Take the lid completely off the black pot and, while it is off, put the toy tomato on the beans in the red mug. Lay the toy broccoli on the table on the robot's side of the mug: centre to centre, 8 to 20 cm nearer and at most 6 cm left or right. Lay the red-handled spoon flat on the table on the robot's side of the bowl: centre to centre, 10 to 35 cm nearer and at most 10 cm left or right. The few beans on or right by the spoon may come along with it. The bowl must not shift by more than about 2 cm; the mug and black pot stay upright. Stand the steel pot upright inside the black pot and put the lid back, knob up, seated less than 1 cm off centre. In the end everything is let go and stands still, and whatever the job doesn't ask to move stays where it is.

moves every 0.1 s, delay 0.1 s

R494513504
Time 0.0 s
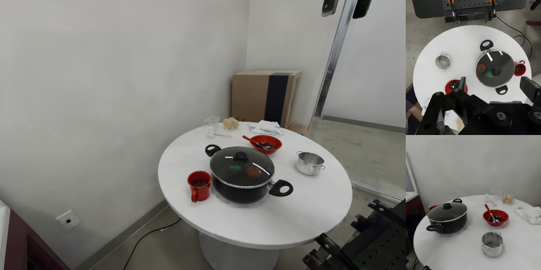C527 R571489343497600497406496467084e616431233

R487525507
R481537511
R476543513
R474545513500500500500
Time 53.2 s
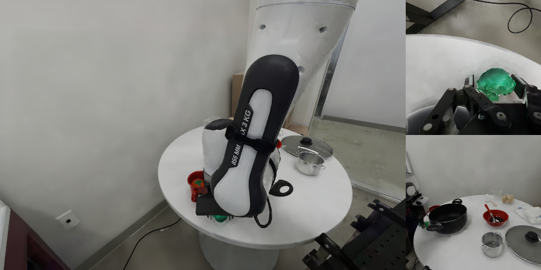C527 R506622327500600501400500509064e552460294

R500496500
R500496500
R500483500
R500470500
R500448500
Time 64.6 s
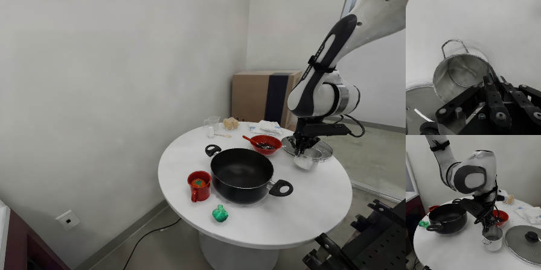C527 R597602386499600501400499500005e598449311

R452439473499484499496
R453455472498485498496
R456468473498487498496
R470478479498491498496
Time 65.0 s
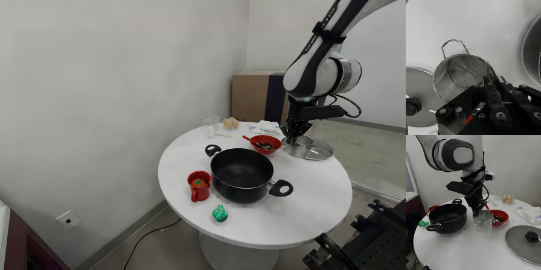C527 R582586381498600501401498483005e596440299

R470483481499492498496
R468485482499492497496
R462485481499491497496
R468486483499493497496
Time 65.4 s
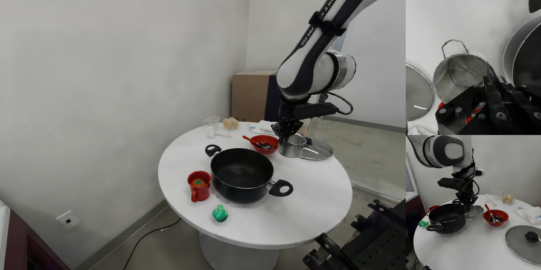C527 R572583377498600501404498473005e594438295

R466485483499493498496
R466486483499493498496
R462485483499491497496
R469486485500493497496
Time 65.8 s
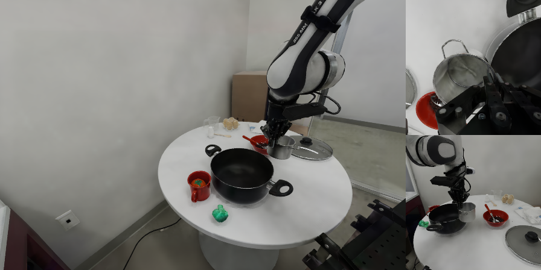C527 R560582373498600500407498464005e592437293

R467486486500493497496
R465486486500493497496
R461486486500492497496
R468487489500493497496
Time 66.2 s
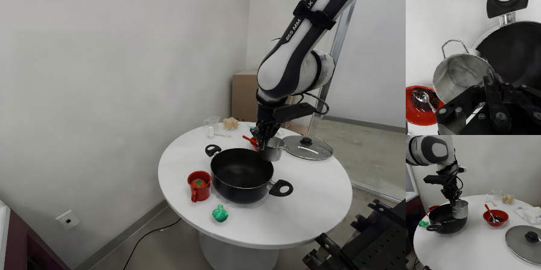C527 R549581368498600500411498455005e589437291

R466489490500493497496
R465492490500492497496
R463495490500492497496
R463508491500491497496
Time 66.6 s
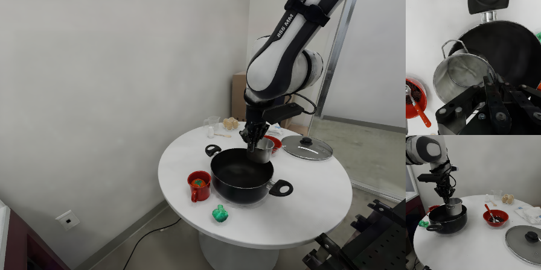C527 R537579363497600501415498447005e587437290

R466520493500491496496
R472526496500492496496
R478536501500492497496
R482542505501492498496
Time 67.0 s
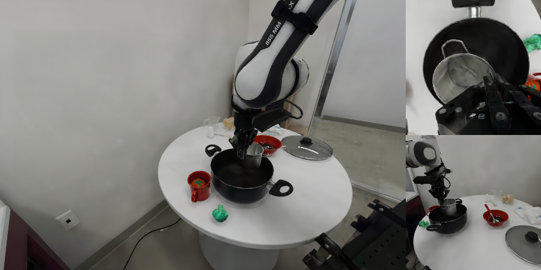C527 R528584359498600499421498438005e582439292

R485546507501491498496
R489538507501492498496
R491535508501494499496
R492530509502496499496
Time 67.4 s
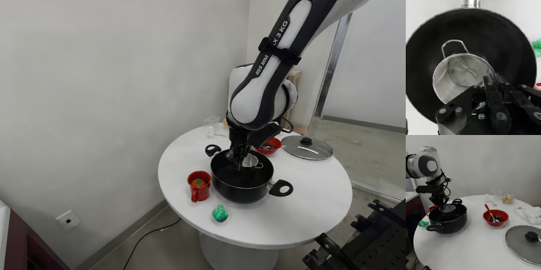C527 R525596358499600498426498433005e577446299

R494526509502497499496
R495522509502498499496
R496519509502498498496
R497512509502498498496
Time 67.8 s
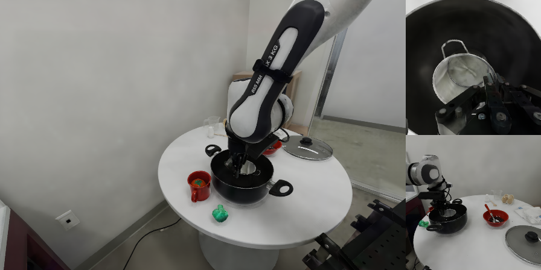C527 R524604357498600498427498432005e574450304

R498510509502498498496
R498508509503499498496
R498509509503499498496
R498509509503499498496
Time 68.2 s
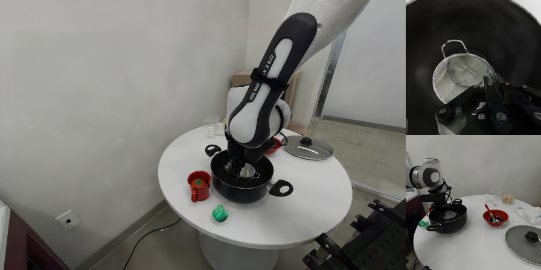C527 R524607358499600498428498431005e573453306

R498510508
R498508508
R498506508
R498503508
